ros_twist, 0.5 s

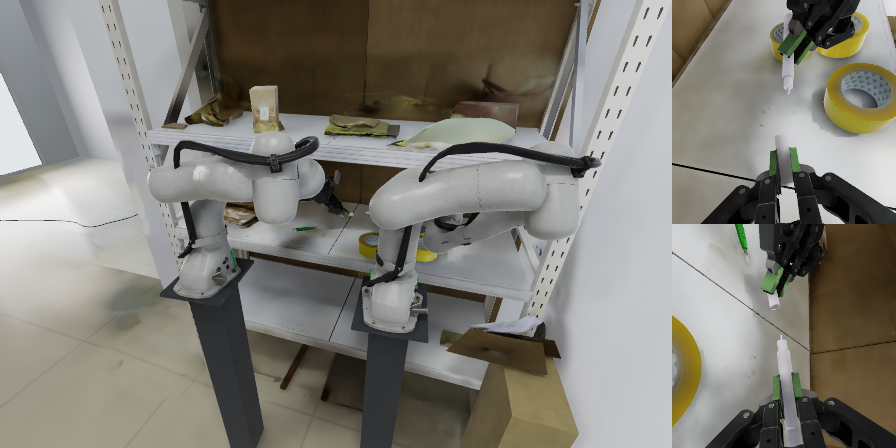R 381 -223 115, 59 66 -47, 52 13 84, 14. L 381 -81 92, 19 -75 -63, -98 -22 -3, 15. Camera -785 -302 681, 86 19 -47, 22 -98 0

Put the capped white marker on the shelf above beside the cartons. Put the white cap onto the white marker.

right_twist: {linear: {x: -0.003, y: 0.006, z: 0.010}, angular: {x: -0.09, y: -0.16, z: 0.11}}
right_gripper: {position: 0.000}
left_twist: {linear: {x: -0.022, y: -0.016, z: 0.010}, angular: {x: -0.05, y: -0.04, z: -0.16}}
left_gripper: {position: 0.000}
